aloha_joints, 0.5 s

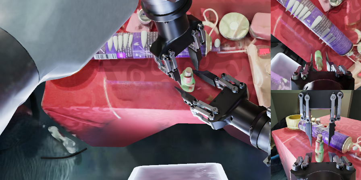R joints -47 69 3 78 14 -14 -32, 589 -20 15, 62 68 -40, 74 -68 0, 46. L joints -23 -92 91 -27 145 24 -76, 588 -19 54, -19 -20 -96, 69 -72 1, 41. Camera 299 2 704, 37 10 -93, 4 -99 -10
[-0.397, -1.600, 1.597, -0.478, 2.528, 0.411, -1.322, 0.46, -0.816, 1.199, 0.045, 1.367, 0.252, -0.240, -0.556, 0.51]

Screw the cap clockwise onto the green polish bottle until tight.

[-0.472, -1.566, 1.578, -0.530, 2.502, 0.394, -1.380, 0.46, -0.882, 1.126, 0.086, 1.487, 0.288, -0.274, -0.568, 0.52]
